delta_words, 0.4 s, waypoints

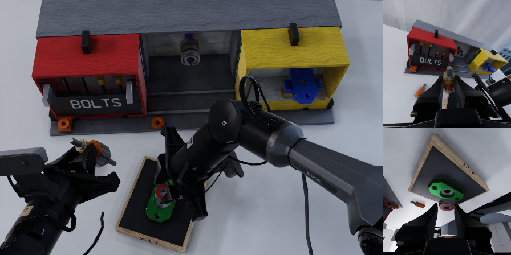R -46 675 247, -50 85 -15, 33 3 -94, 31. L -164 570 271, 21 37 91, 94 -34 -8, 20. Camera 755, 0 88 48, 100 0 0

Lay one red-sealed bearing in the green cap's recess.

R left 2 down 10 near 2 tipleft 1 close 7 L right 0 tipaway 0 close 12
